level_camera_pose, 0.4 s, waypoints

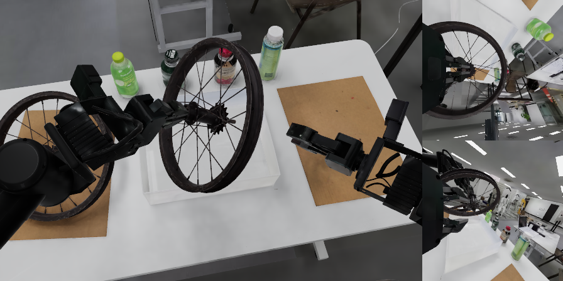R 170 632 347, -80 22 56, 38 91 17, 44. L -65 603 381, 59 59 56, 53 -80 29, 9. Camera 892, 0 88 47, 100 0 0
R542658337420522556538591517044 L484651345559559556553420529009

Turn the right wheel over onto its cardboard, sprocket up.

R538655337417507555513599507045 L484648341573532560529405515000
